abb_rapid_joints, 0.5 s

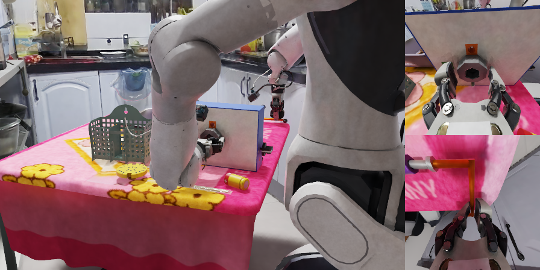R joints 6 -41 -76 -45 33 -31 45, 408 -584 25, -1 0 -100, 22 -97 0, 9. L joints 36 -61 30 -66 39 -13 59, 374 14 90, 20 -98 2, -98 -20 0, 73. Camera -159 890 395, 52 -81 -28, -84 -54 0
T_ROB_R: MoveAbsJ [6.4,-41.3,-76.1,-44.7,33.3,-30.9,44.9], vmax, fine, tool0;
T_ROB_R: g_MoveTo 8.5;
T_ROB_L: MoveAbsJ [35.8,-61.2,30.1,-65.7,38.6,-12.5,59.4], vmax, fine, tool0;
T_ROB_L: g_MoveTo 73.3;

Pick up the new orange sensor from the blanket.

T_ROB_R: MoveAbsJ [19.2,-37.6,-77.3,-54.8,34.6,-31.5,50.5], vmax, fine, tool0;
T_ROB_R: g_MoveTo 0.0;
T_ROB_L: MoveAbsJ [35.6,-58.2,31.0,-66.8,40.0,-13.0,61.5], vmax, fine, tool0;
T_ROB_L: g_MoveTo 75.8;
